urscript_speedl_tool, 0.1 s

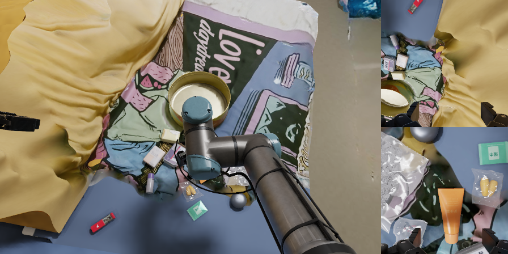R 27 844 366, 3 100 2, -86 4 -51, 87. L -387 512 314, 10 88 47, -98 1 20, 88. Camera 914, 0 86 50, 100 0 0

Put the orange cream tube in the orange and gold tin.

speedl(in_tool([-0.001, 0.001, 0.041, 0.00, 0.00, 0.00]), a=5) # right
rq_move(99) # right
speedl(in_tool([0.000, 0.000, 0.000, 0.00, 0.00, 0.00]), a=5) # left
rq_move(0) # left
